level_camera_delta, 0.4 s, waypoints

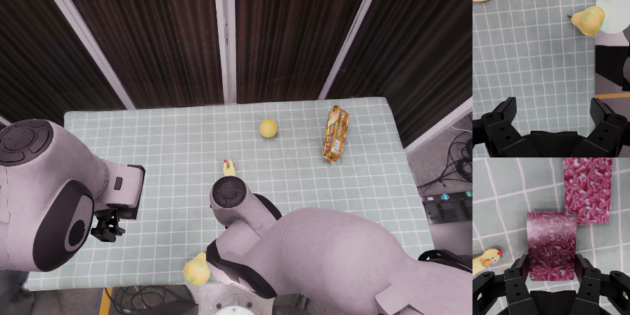R -23 879 159, 0 100 1, -14 1 -99, 53. L -253 620 136, -1 100 -3, -5 -3 -100, 85. Camera 915, -1 92 38, 100 1 0

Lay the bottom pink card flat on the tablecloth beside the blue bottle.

R509488493499498499501
